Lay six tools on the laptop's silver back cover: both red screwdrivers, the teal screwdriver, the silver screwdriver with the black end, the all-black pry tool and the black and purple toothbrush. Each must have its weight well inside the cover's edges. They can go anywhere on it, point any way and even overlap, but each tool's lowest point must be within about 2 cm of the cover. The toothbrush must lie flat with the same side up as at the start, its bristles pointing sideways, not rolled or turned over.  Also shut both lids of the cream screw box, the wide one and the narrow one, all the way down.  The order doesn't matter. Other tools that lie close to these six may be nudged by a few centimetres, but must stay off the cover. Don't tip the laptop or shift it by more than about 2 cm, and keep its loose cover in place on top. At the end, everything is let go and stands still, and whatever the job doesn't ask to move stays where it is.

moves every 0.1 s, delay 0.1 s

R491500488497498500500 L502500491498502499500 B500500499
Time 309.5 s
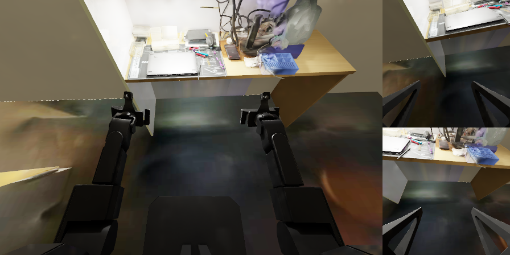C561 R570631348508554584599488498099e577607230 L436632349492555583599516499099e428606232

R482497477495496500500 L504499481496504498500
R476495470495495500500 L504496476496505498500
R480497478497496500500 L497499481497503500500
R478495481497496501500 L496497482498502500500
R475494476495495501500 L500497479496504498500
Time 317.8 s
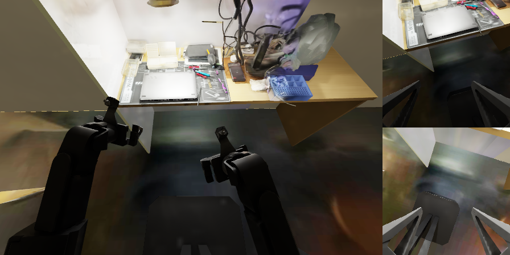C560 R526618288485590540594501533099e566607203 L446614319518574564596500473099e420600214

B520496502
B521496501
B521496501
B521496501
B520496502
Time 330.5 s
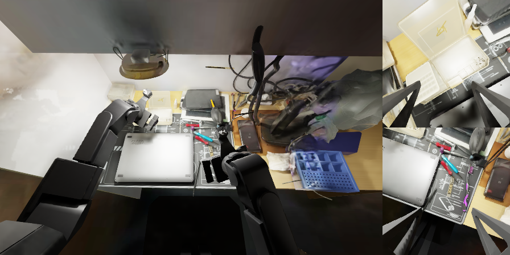C561 R528620284484590540594501534099e569609199 L455637339517587547585511449099e419598243

L506514495
L506514496
L507516495
L507514494
L508511494
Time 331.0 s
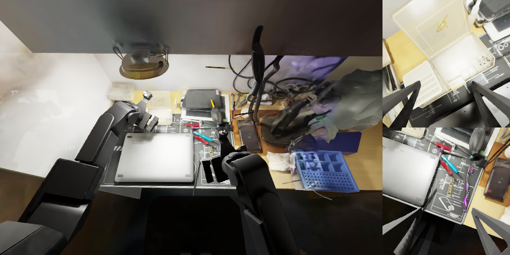C561 R528620284484590540594501534099e569609199 L455640339517587547586511450099e420598243

L508509494
L508509495
L508509495
L508508495
L507506495
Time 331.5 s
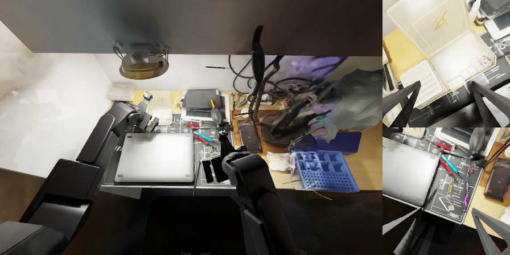C561 R528620284484590540594501534099e569609199 L456642338517587546586510450099e420598242

L504504497
L504504497
L504504497
L504504497
L504504497
L504504497
L503504497
L503504497
L503504497
L503504497
L503503497
L503504497
L503503497
L503504497
L503503497
L503484498
L504465499
L513454518507505500500
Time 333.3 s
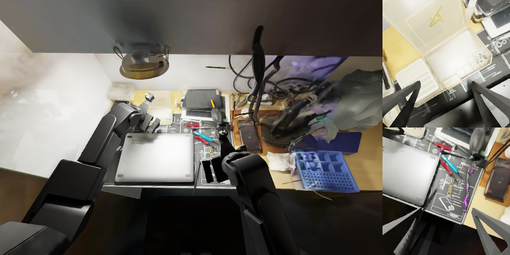C561 R528620284484590540594501534099e569609199 L458640335517590541585507448099e421598244

L518448539515509500500
L518455547515509500500
L513463548514507501500
L509474541511507502500
L503481542503507504500
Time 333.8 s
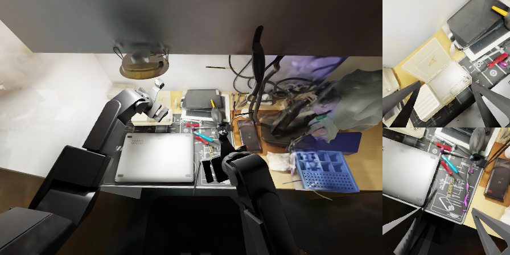C561 R528620284484590540594501534099e569609199 L470628348527581552575517436099e423595255

L496482548498505507500
L491480549498503506500
L490489541494503507500
L487502535489504510500
L488510528488504510500
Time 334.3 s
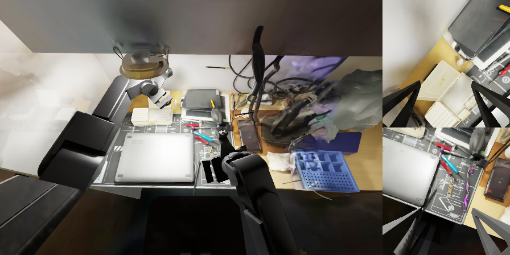C561 R528620284484590540594501534099e569609199 L471629362521591536563516424099e427585274

L487512521488502510500
L486512509489501509500
L487507504492501507500
L489490502500499503500
L489483496504497500500
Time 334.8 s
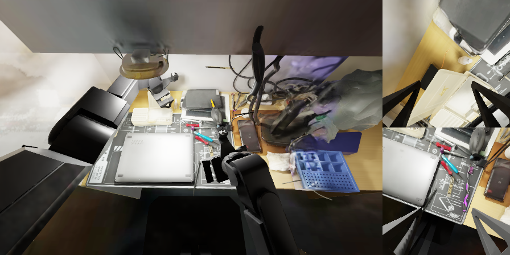C561 R528620284484590540594501534099e569609199 L470637363511598518556509418099e432578284

L491479492508497496500
L486477491510497496500
L482476490512496496500
L482476487513496495500
L482480482511496496500
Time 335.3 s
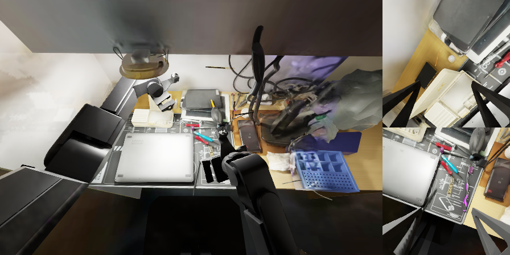C561 R528620284484590540594501534099e569609199 L474630355519593531558515420099e428587272

L482484479509497498500
L484490477506493498500
L485495475503490498500
L487502478502486496500
L489505483502482495500
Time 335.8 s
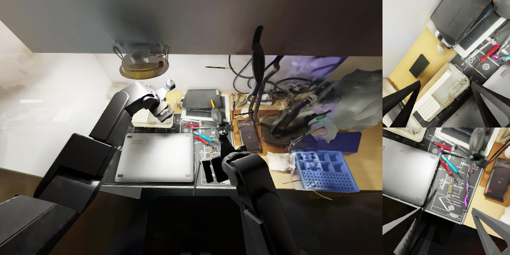C561 R528620284484590540594501534099e569609199 L473631341521590538569514429099e425595256

L492504490503482495500
L501499496504485494500
L498499499503488496500
L493500503503490498500
L491499508504492498500
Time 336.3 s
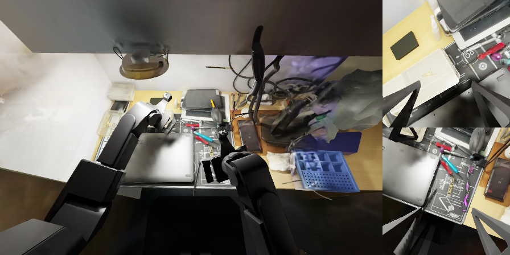C561 R528620284484590540594501534099e569609199 L474639334517589542584509447099e430602244

L491498508503494498500
L489498508502494500500
L488498508502494500500
L489498508502496500500
L489501508502497500500
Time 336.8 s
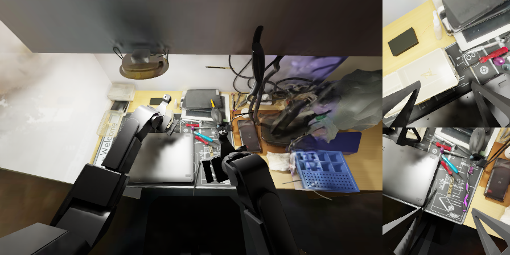C561 R528620284484590540594501534099e569609199 L475640334517588544587507452099e433604242

L489503507
L488504506
L488504505
L488504505
L488504504
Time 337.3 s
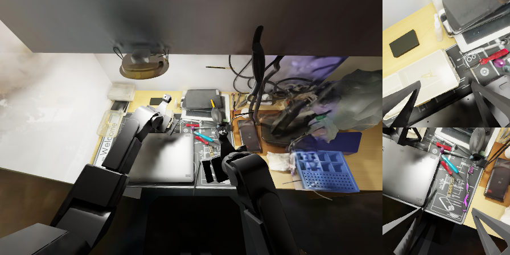C561 R528620284484590540594501534099e569609199 L475640335518587546587508452099e433604242

L488504504
L488503505
L488503505
L488503504
L488503504
L488503505
L488504504
L488503505
L488503504
L488503505
L488488505499498502460
L488473505499498502460
L498468506501506501460
L505465512504513500460
L502473516503515502476
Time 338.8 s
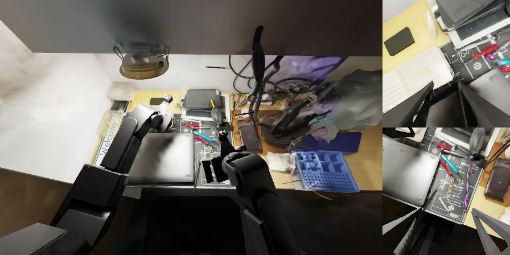C561 R528620284484590540594501534099e569609199 L479637331523590538582503443033e432603244

L498478519504515503492
L495486518503515504500
L496492514501515503500
L496492515501515503500
L495490517502515504500
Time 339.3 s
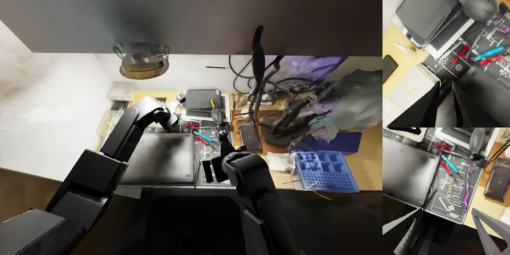C561 R528620284484590540594501534099e569609199 L489635331534590527558503419023e430599253

L496491517502515504500e485478533
L497491517501515503500e487477533
L494492517501515504500
L495491518501514503500
L498491517501514503500
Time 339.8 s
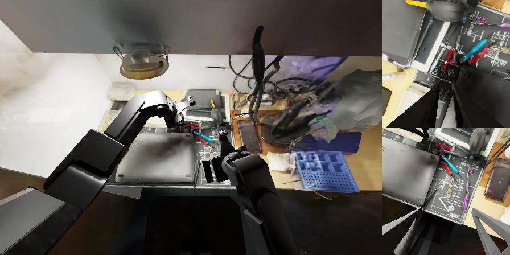C561 R528620284484590540594501534099e569609199 L495636330538592512527501404023e429592266

L501491517501514503500
L504491517501515502500
L509491517501515501500
L505495518502510501500
L499498518502505501500
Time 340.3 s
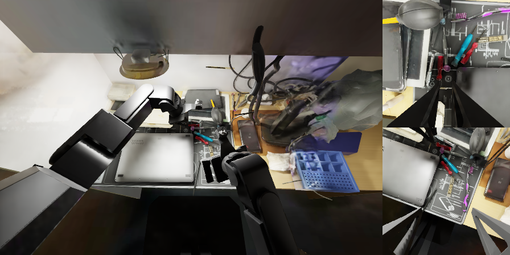C561 R528620284484590540594501534099e569609199 L501637330538592499500498400023e432585276

L495499515502503501500
L495497516503502502500
L496491517503500501500
L495490518504499500500
L494492518504499500500
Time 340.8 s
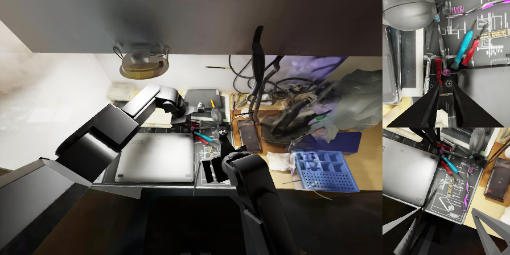C561 R528620284484590540594501534099e569609199 L502642330537593495493497400023e435583280

L493494517503498500500
L494492517504498500500
L494490517504498500500
L494488517504499500500
L494487517504499500500
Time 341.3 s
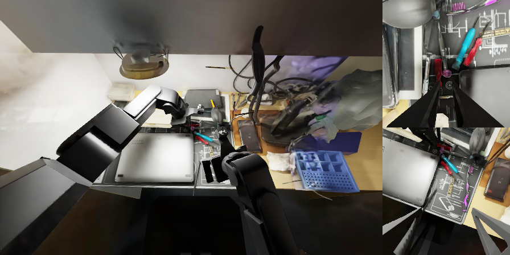C561 R528620284484590540594501534099e569609199 L502644330537593494493497400023e435583281

L494487517504498501500
L494486518504498500500
L496486517504498499500
L495488514503499500500
L494494508
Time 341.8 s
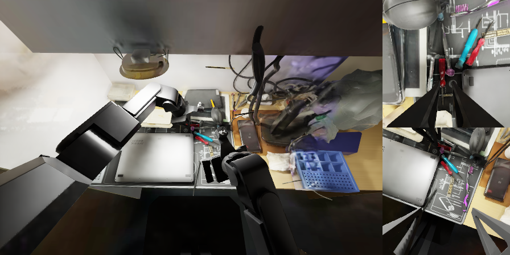C561 R528620284484590540594501534099e569609199 L502642333537593497493499400023e436582282

L495498505
L498499503
L498499502
L498499502
hold
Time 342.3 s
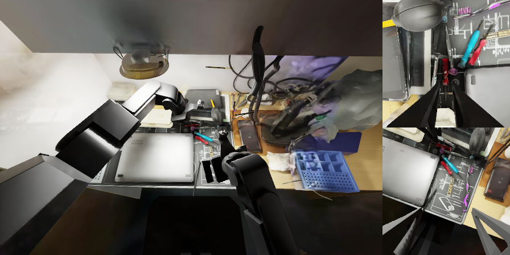C561 R528620284484590540594501534099e569609199 L502641334537593497494500400023e435582282

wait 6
L500503499
L500506498
L500509498
L501511497
L501511496
L502510496
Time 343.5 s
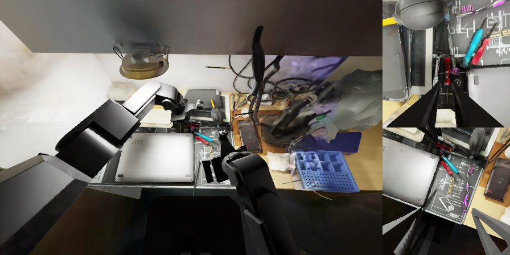C561 R528620284484590540594501534099e569609199 L501642335538593498494501400023e435581282

L503510495
L503510496
L504509496
L504509496
L504509496
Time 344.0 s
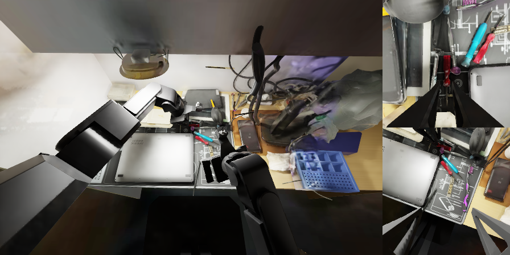C561 R528620284484590540594501534099e569609199 L500645335537593498495500400023e436581282

L504509496
L505509497
L505508497
L505505497
L507503497
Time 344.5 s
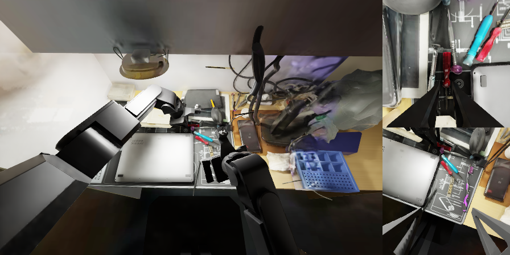C561 R528620284484590540594501534099e569609199 L499648335537593498495500400023e436581283

L507502497
L507502497
L507502497
L507502497
L507501498
L506500498
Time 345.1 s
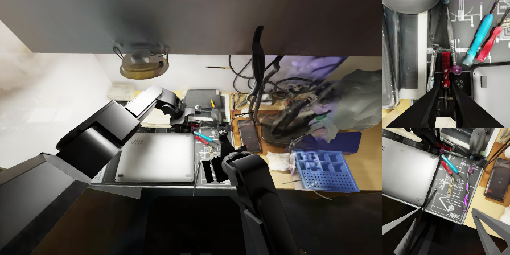C561 R528620284484590540594501534099e569609199 L500649334537593498494500400023e436581283

L504500499
L502501499
hold
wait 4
L500501500500500500477
L500501500500500500477
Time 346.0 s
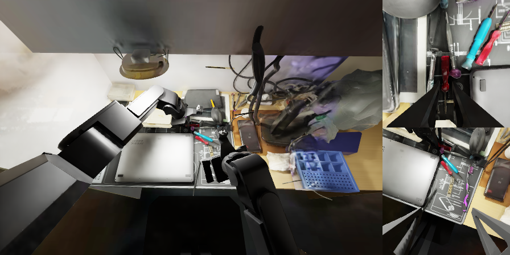C561 R528620284484590540594501534099e569609199 L501649334537593498494500400012e437581283

L500500500500500500489
L500500500500500500489
L500500500500500500489
L500489500
L500477500
